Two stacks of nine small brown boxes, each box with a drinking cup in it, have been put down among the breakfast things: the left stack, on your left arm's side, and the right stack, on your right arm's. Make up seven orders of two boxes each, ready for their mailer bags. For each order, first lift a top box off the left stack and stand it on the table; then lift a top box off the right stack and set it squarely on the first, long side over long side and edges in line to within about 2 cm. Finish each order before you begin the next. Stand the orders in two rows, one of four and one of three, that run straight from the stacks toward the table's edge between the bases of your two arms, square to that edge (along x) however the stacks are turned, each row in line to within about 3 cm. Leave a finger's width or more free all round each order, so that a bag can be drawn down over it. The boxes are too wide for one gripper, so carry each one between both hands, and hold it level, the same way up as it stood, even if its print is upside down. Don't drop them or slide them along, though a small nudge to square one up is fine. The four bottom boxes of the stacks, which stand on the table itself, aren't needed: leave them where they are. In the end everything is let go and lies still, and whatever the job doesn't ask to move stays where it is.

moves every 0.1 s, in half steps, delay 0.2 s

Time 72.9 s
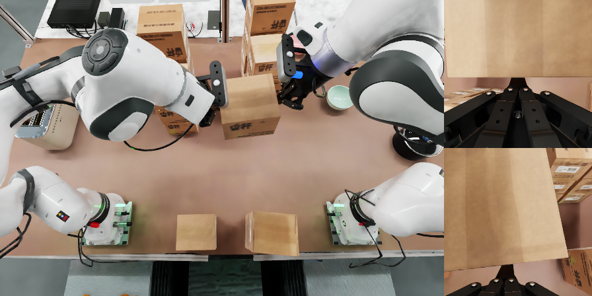C569 R534635336466594507500493600000e646589254 L493637332539588527508526404001e364589252

R476500456500502514500 L500484474500494488500
R476500456500502514500 L502484474500494488500
R476500458500504514500 L502482474500494488500
R478498462500504512500 L504482478500494488500
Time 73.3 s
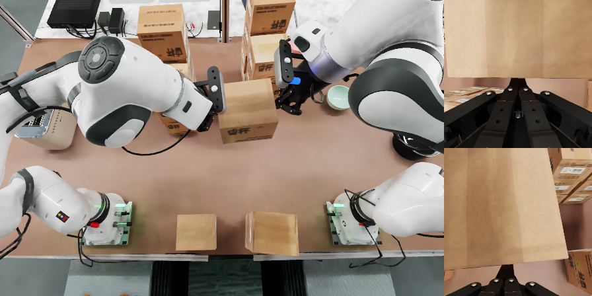C569 R532636333466594506500493600000e647590253 L492638329538589527507526404001e363589250

R478496468502504512500 L508480484502494488500
R480496472502504512500 L510480488502494488500
R482496474502504512500 L512478490500494486500
R482496476500504512500 L512478492500494486500
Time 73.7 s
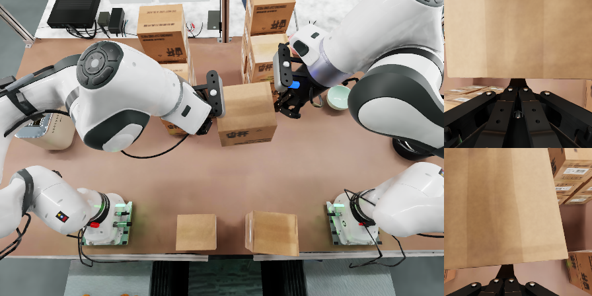C569 R532636331466594506500494600000e647590252 L491638327538589527507526404001e362590249

R482496476500504514500 L512478492500494486500
R482496476500504512500 L512478492500494486500
R482496476502504512500 L512478492500494486500
R482494476502504512500 L512478492500494486500
R482494476502504512500 L512478492500494486500
R482494476502504512500 L512478492500494486500
R482494476502504512500 L512476492500494486500
R474500460502504512500 L504482476502494488500
R468506446502502512500 L496486462502494488500
R455514422502502512500 L482494438502494490500
R447520406502502514500 L471500420502494490500
R451518414502502514500 L474496428502492488500
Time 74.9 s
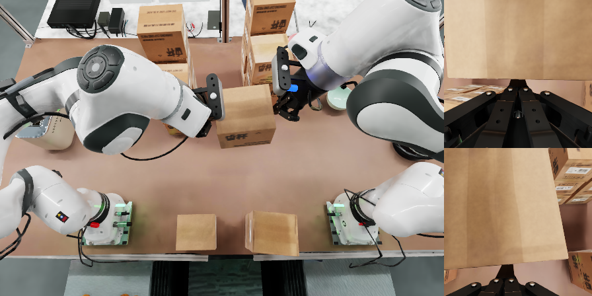C569 R531637329467594506500494600000e647590252 L490640325537589526507526404001e361590248

R451522412502502514500 L472500428504492488500
R451526412502504514500 L470504428504492488500
R451528414500504514500 L468508430504494490500
R449534414500504514500 L466512428502494490500
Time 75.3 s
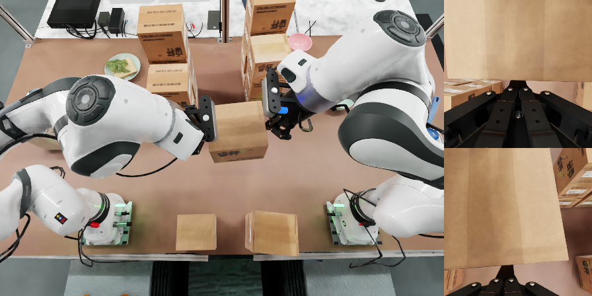C569 R525641318467594506499493600000e648591250 L485643315534590527507526404001e355594242

R447536416500502514500 L464516430502494488500
R447536420500502514500 L466516434502494488500
R445540422500502512500 L466520436504492488500
R441544424500502512500 L466522438504492488500
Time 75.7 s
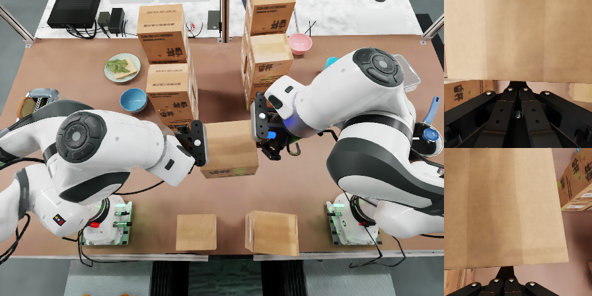C569 R520648307467594505499494600000e648592248 L479649304531591527506526404001e348598237

R438546426498502510500 L464526440504492488500
R436550426498502510500 L462528440504492488500
R434552426498502510500 L462530442504492488500
R434552430496500510500 L464528446504492486500
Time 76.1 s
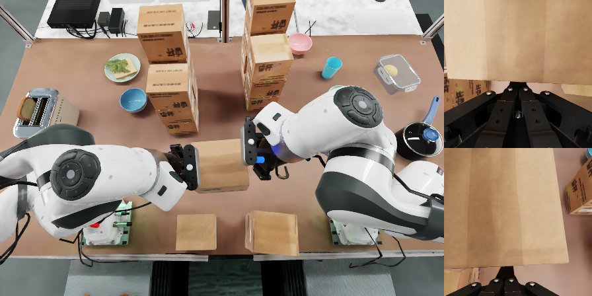C569 R514655297466594506498493600000e648592247 L473656294528592528505527404001e341604233

R436554430496500510500 L466528446504494486500
R438554432498500512500 L466530446502494486500
R440550434498502512500 L470526452502494484500
R440552436500502510500 L472528450502494484500
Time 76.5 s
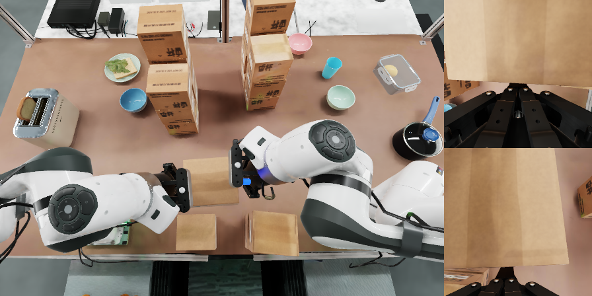C569 R507664287467594506497493600000e644591248 L466665284525593528505528404001e334609231

R442552438500502510500 L474530450504494484500
R444548444502500510500 L476528454504492484500
R444550448504500510500 L478530454504492482500
R442552452504500510500 L480532456502492482500
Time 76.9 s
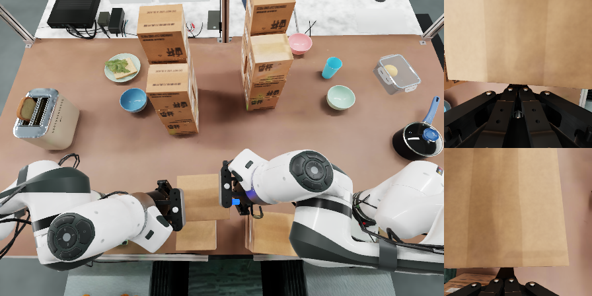C569 R502673277467594505496494600000e639590250 L460674275523593528505528404001e327614231

R444550458504500510500 L482530462502494482500
R446552456504500510500 L486530464502494480500
R446554452502500510500 L492532464502494478500
R448552450502500510500 L498530466502494476500
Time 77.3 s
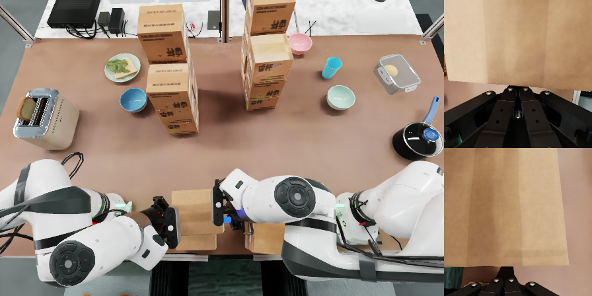C569 R497682269466594504495494600000e633589253 L455683266521593529505528404001e321618232

R454556448500500510500 L508536466502494474500
R460558448500500510500 L516538466502496474500
R464548458498500510500 L524528476502496474500
R470544466498498510500 L528524484500496476500
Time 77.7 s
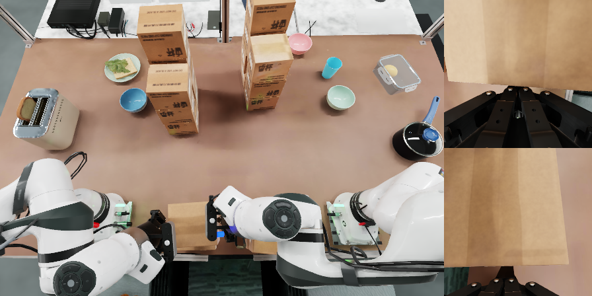C569 R493692261466594505495493600000e626588257 L451693258520594529506528404001e317621234

R476538476498498510500 L532520492498496478500
R478534482498498510500 L536516496498496480500e502504494
R480526484498498510500 L538510498496496480500e504500494
R482522486498498510500 L538506500496496480500
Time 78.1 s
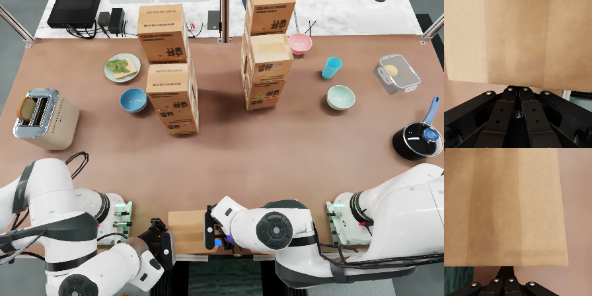C569 R491700256467594504495494600000e619588262 L450702254522593530506530405001e316622234

R484518488500498510500 L540502504496496482500
R486516488500498510500 L540498508496494482500
R486510490500498510500 L542492508496494482500
R486508490500498510500 L542492510496494482500
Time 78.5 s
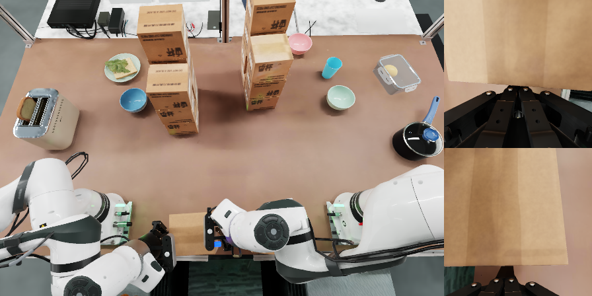C569 R491705255467594503495495600000e616588266 L450706252522593530506529405001e316623233

R486510490500498512500 L542492510498494480500
R486512490500498512500 L542494510498494480500e508502488
R486510490498498512500 L540492510498496480500
R486504490498498510500 L540488510496496482500
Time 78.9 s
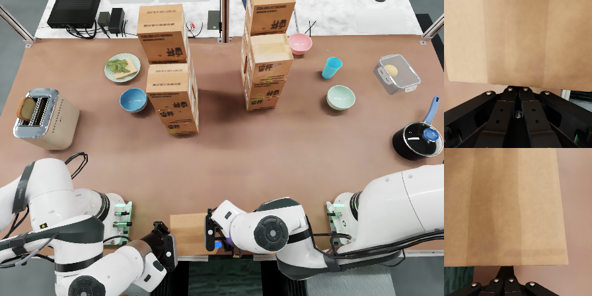C569 R491707254467594504495494600000e614588269 L450709252522593530506529405001e318622233

R484496488498496510500 L536484510496496482500
R484492488498496510500 L534482508496496482500
R484490486498496512500 L534482508496496482500
R484490486498496512500 L534482508496496482500
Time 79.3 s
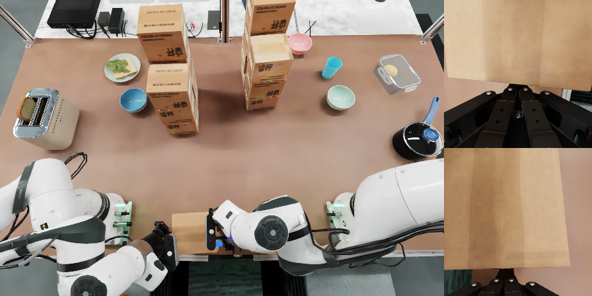C569 R492709255467594504496495600000e613588271 L451710252523593530507529405001e318622232

R484490486498496512500 L534482508496496484500
R484490486498496510500 L534482508498498484500
R484490486498496510500 L534482508498498484500
R484490486498496510500 L534482508498498484500
R484490486498496510500 L534482508498498484500
R484490486498496510500 L534480508496496484500
R484490486498496510500 L534480508496496484500
R488468492502496510500 L532454514500498484500
R490446496506496508500 L528428520504500484500
R484438496508498508500 L524420522504504486500
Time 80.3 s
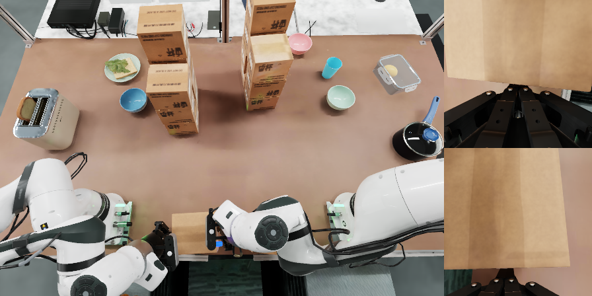C569 R492709255467594503496495600000e613588270 L451710252523593530507529405001e318622232

R476432498512504510500 L518418524504508486500
R472448494510504512500 L516426524504510486500
R468464490506502510500 L514436528504510484500
R472482492504502510500 L520454524504508480500e464540506
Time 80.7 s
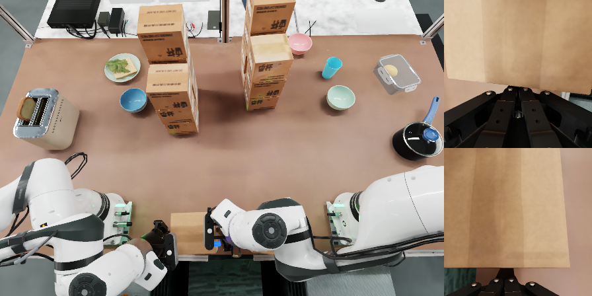C569 R491706254468595502496496600000e614588268 L450707253521594529505528404001e318621233

R476492498504500508500 L526468522504506480500e472536500
R478498498502500508500 L530478518502504478500
R480502496500498506500 L536482514500502478500
R480502494500498506500 L538484512500502478500
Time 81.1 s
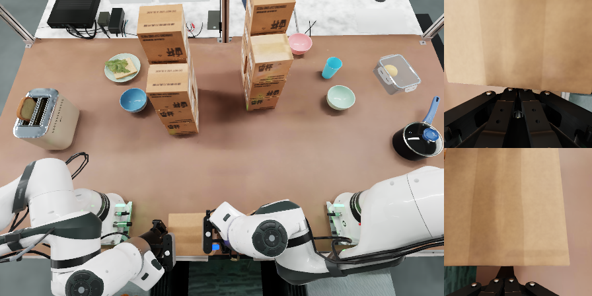C569 R490704253467594505498494600000e614588267 L448706252520594527500528404001e317621234

R480500492498498506500 L540480512500502478500
R480500492498498506500 L540480514500502478500
R478502492500498506500 L542482514498502478500
R478506494500498506500 L542484514498502480500e496518488
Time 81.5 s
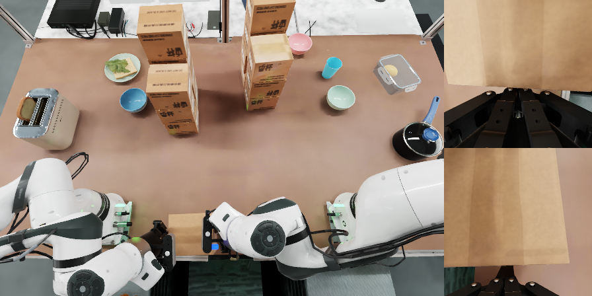C569 R490706254468594505498494600000e612588271 L448709252521594527500528404001e317621234

R478504492500498506500 L540484514498502480500e496518486
R478498492498498508500 L540480514500502480500
R478490490498498508500 L538478514500500480500
R478486488498496508500 L536476514500500480500
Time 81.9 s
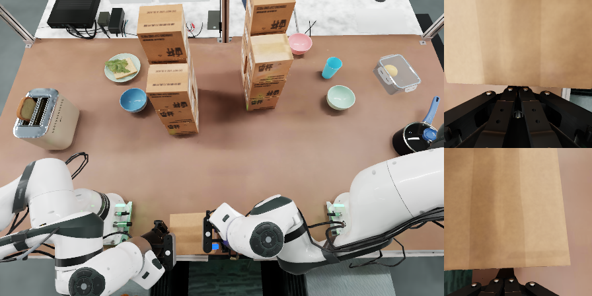C569 R490709254469595506498493600000e610589275 L449710252522594526500527404001e317622233

R480484488498496510500 L534474514500500482500
R480484488498496510500 L534474514500500482500
R480484488498496510500e494502508 L534474514500500482500
R480484488498496510500e494502508 L534474514500500482500
R480484488498496510500 L534474514500500482500
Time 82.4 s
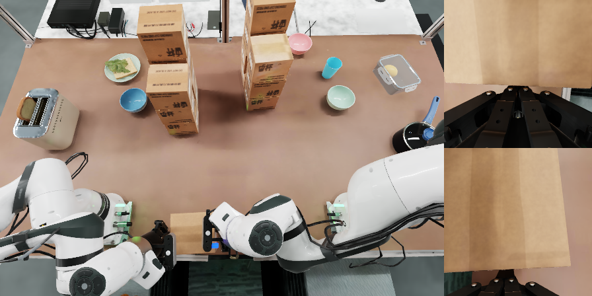C569 R490709254469595506499493600000e610589276 L449710252522594526500527404001e317622233

R480486488500496508500 L534472514500500482500
R480488488500496508500 L534472514500500482500
R480488488500496508500 L534472514500500482500
R480486488500498508500 L534472514500500482500
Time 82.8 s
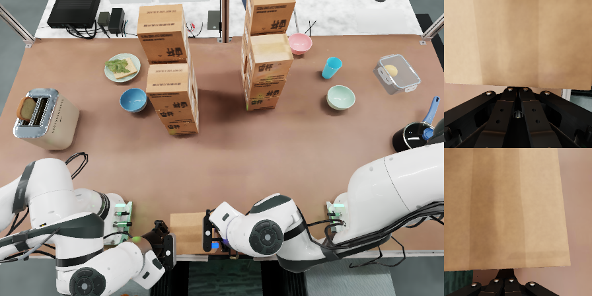C569 R490709254469595505498494600000e610589277 L449711252522594526499527404001e317622233

R480486490500498508500 L534472514500500482500
R480486490500498508500 L534472514500500482500
R500500490502498502500 L516486514498498488500
R520516492502498496500 L496500516498498494500
R532508492 L478490514
R538504494 L478488516
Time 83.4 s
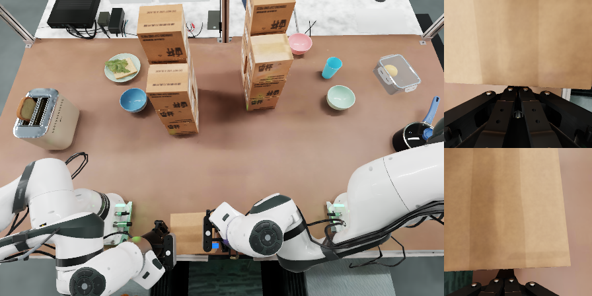C569 R491709254469595505498494600000e610589276 L449711252522594526500527404001e317622233

R554496504508496500500 L464474512498498494500
R556474524518498504500e597496345 L468444516498498490500
R556448534524500506500 L470414520500496488500e420588533
R548414552524500508500 L482390546502496486500e428592518
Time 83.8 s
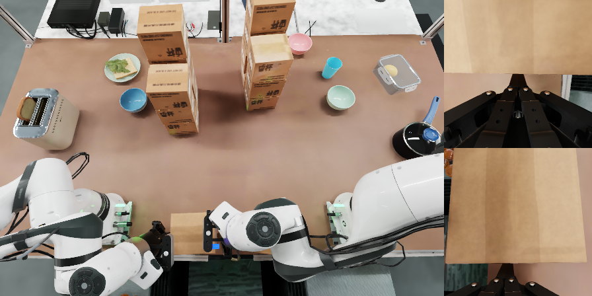C569 R493709250473596496497504600000e613589271 L445712251519595525498526403001e315623235

R542392566522500508500 L490378568504496486500
R545384602518500508500 L497370604506498486500
R549384626514500506500 L497370630504498488500
R551390648512500506500 L497378654504498490500
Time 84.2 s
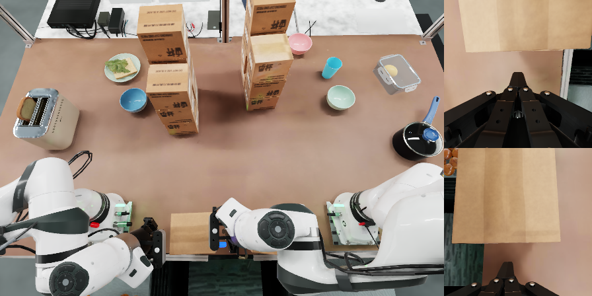C569 R497699254472596501497499600000e624588257 L442701255519595524498525403001e309629237

R553400656508500504500 L495386666502496492500
R551410656506500504500 L489398672502496494500
R547418654 L485404670502496494500
R535424652 L483408668502496494500
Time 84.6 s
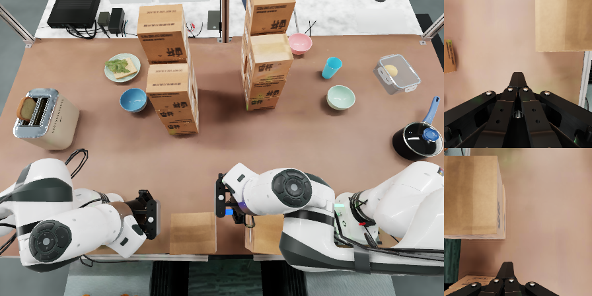C569 R501683277470595504498495600000e634589253 L442685275521595525498526403001e311631233

R527426654502500504500 L483412666
R513432660502502508500 L485416664492498494500
R501438662500504514500 L491422666484496492500
R485450662496506518500 L493426670476496488500
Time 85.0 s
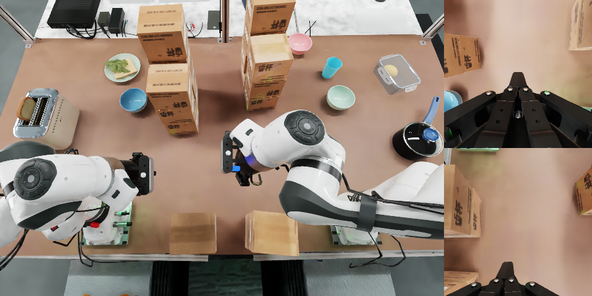C569 R505670305467594505500495600000e635588256 L439671302523594526500527404001e320626227

R471458660494508522500 L495430676470494486500
R455464662492510526500 L491434680466494484500
R445468662492510528500 L489438684464494484500
R439472660490512530500 L481442688462492484500
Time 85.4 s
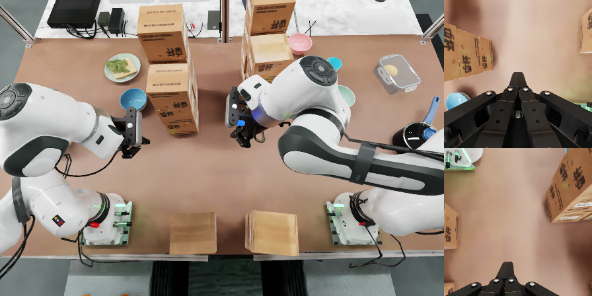C569 R504663327459591506506496600000e632587261 L437661321529594516502516401001e330614229

R435474660490512532500 L473448690460492486500
R433476662492514532500 L463456686456492486500
R433476664492514532500 L459458684454492484500
R433478664492514532500 L455466680454494482500
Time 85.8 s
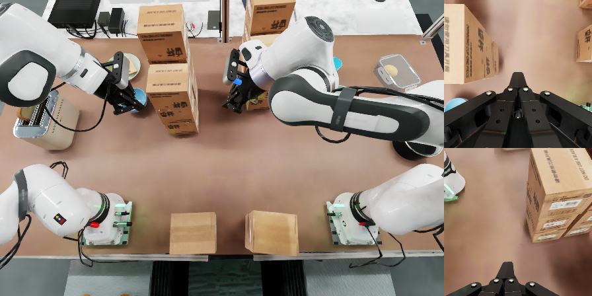C569 R496658352446584505514503599000e624586274 L432652346539592499505497400001e340597246

R435478666494514532500 L453474680456494482500
R439478668494512532500 L451484682460494484500
R441478670496512532500 L449494686462494486500
R445478672496512528500 L451504690466494490500
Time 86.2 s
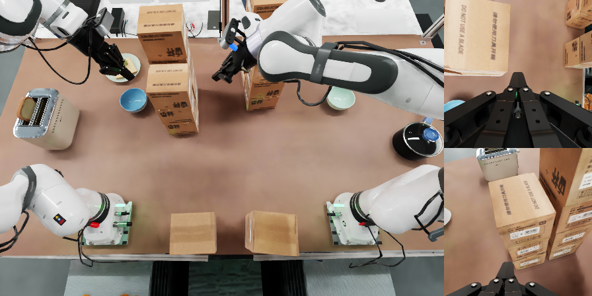C569 R489655377433574507522511597000e616589290 L424646371549585480506474404001e352587270

R445478672496512526500 L453514696468496492500
R445478658498508522500 L467524690476496498500
R445480644498506520500 L477536682482498504500
R451482612500502514500 L493538648488500508500
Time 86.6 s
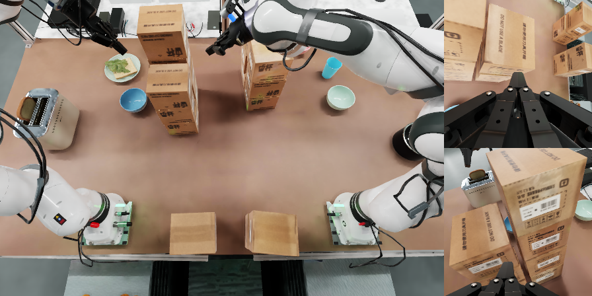C569 R483652403424565510528517595000e609596306 L417643394560573467504456410001e370588298

R455484586500500510500 L501532614494502510500
R464486548 L500518572498500510500
R474490520 L496502540500498508500
R482494500 L492492520500496506500
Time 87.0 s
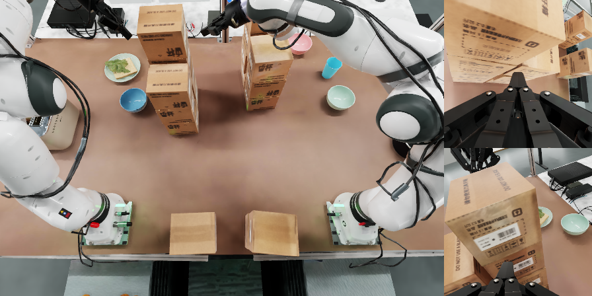C569 R478650421420559512529521594000e603605318 L417649415560570462503450413001e381600324

R488496490 L490488510500494504500
R490496488 L490492508498494504500
R490498486 L490496508498492504500
R492500488 L492498506498494504500
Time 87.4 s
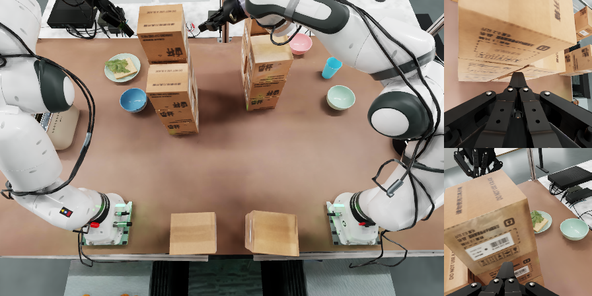C569 R477649424419557511528521594000e602608321 L417649417558572462502452412001e381604328

R496504492 L496500504498494504500
R502504498
R504502502
R506500502
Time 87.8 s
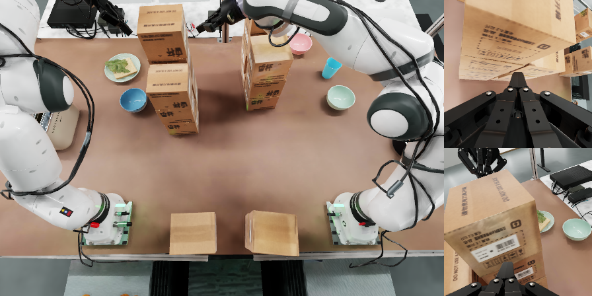C569 R475649422419558511527521594000e601608321 L416648418558572462505451413001e381604328

R504498500
hold
hold
hold
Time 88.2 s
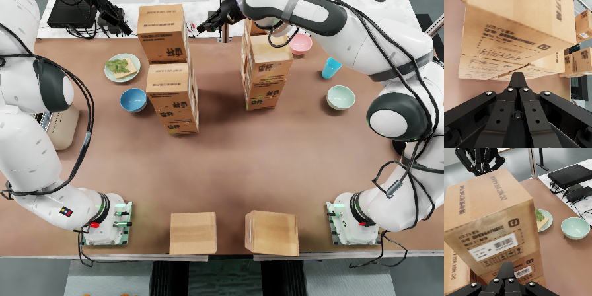C569 R475649422420558511528520594000e601608321 L416648418558572463506450413001e381604328

hold
hold
hold
L500504502
hold
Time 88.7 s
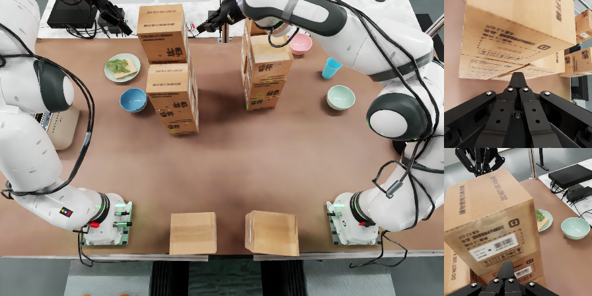C569 R475649422420558511528520594000e601608321 L416648418558572463506451413001e381604328

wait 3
R502504498
R502504498
R502504498
R502504498
R486504502 L506500504
R468506508500502498500 L518500510498502498500
R448506508 L534500512
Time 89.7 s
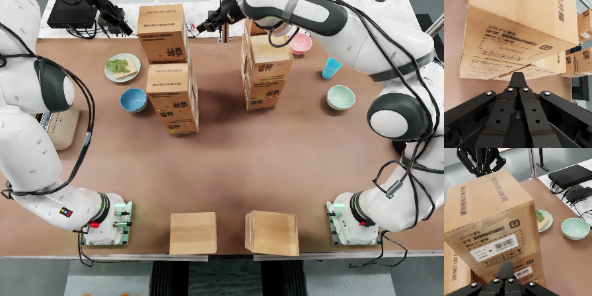C569 R475649422420558512528520594000e601608321 L416648418558573463506451413001e382604328

R430502512 L548500516
R422502519 L556496518
R422504525 L556494520
R428504524 L554492516
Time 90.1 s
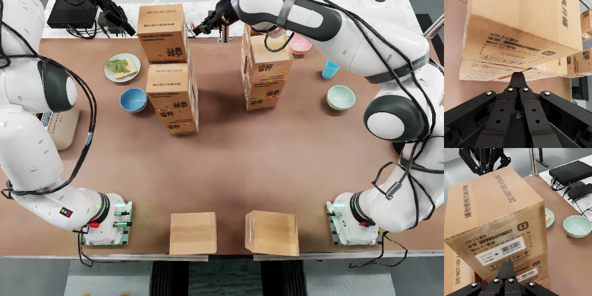C569 R471649420421561511529520594000e599609321 L419649419558572462505450413001e382605329

R436502520502500506500 L552490514502500496500
R444498516500498508500 L550488510502500494500
R448496508500498508500 L548486506500500492500
R450496502500498510500 L548486504500500492500
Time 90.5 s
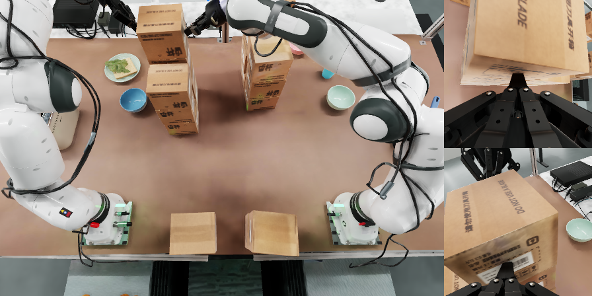C569 R464650420422561512529520594000e594614323 L425650420557573462506451413001e384606331

R452496498500498510500 L546486502500502492500
R458496494500498510500 L542486498500502490500
R464496490500498510500 L538484494500500490500
R464476488500498510500 L536464494498502490500
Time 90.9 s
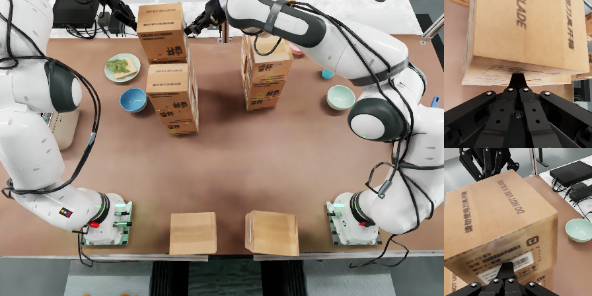C569 R464650421422561512529520594000e594615323 L425650421557573463506451413001e384606331

R466456488500498510500 L532444492498502490500
R468430482500498510500 L530420488498502490500
R472408476500498510500 L532400480498502488500
R476410452500498510500 L532402454498502490500
R482422434498500510500 L532412428498502492500
R482450438498500508500 L534430426496502492500
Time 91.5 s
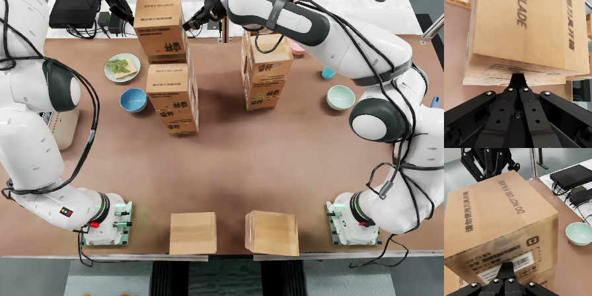C569 R463643420421560512529520594000e594614322 L424644421557574464506452412001e383606330

R485464422498500506500 L535440406496502492500
R487470412498500508500 L537448394494502492500
R487472406496500510500 L539454392496502492500
R491472396496502510500 L543456382496502490500
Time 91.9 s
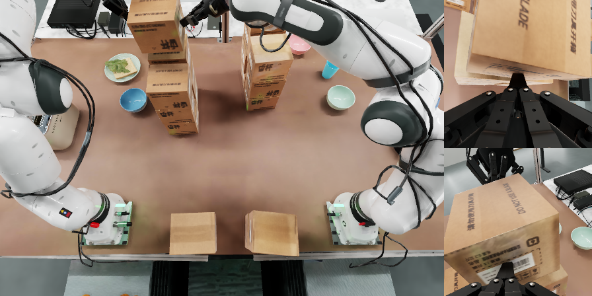C569 R463635412420559512529520594000e597608317 L424636415557574464506453412001e382601325

R495472392496502508500 L547458376496502490500
R497476398498502508500 L547462380496500490500
R499478396498502508500 L549466374498502490500
R499480394498502508500 L549468370498502490500
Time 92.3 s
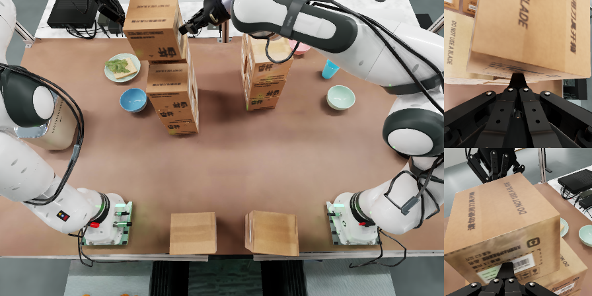C569 R464632400420559512529521593000e601601309 L425633403556574463505452412001e379594313

R497482402498502508500 L549470376498502492500
R497482400498504508500 L547472372498502492500
R497484400498504508500 L545474372500502492500
R497484406498504510500 L543476378500502494500
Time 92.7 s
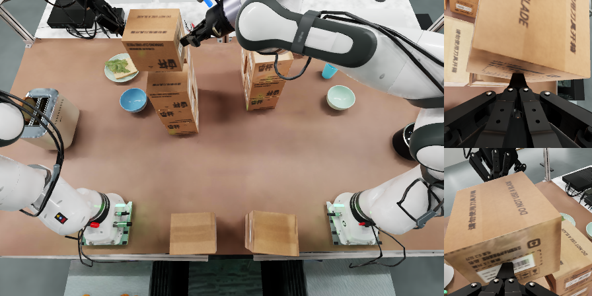C569 R466630386420559512529520593000e607594300 L427631390557573462504452413001e373588300

R495486416500502506500 L541478386502502494500
R496488430 L541480398502502496500
R492488444502500504500 L537482412
R488486456 L533484424
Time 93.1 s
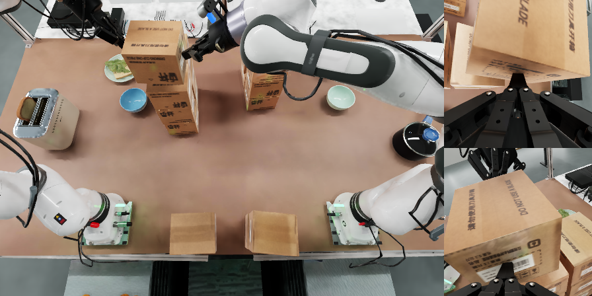C569 R468630373421560513530520593000e612590291 L429630377557573462503451413001e366586289

R486486466502500504500 L532484438502502498500
R482484470 L530486446
R480484474502500504500 L530486452
R480482474 L528484454502502500500
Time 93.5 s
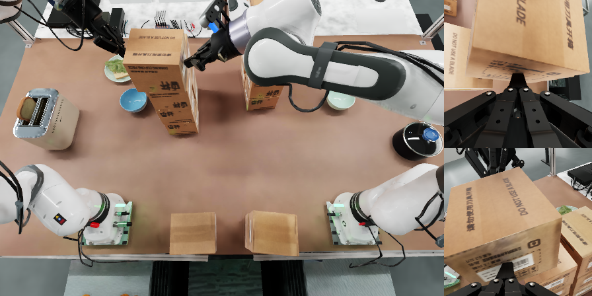C569 R470631367422561513530519593000e614589287 L431630370557572461502451413001e362585283

R480482474502500504500 L528484454
R478482474 L528482452
R478480480502498504500 L528482458
R478480484 L526482464
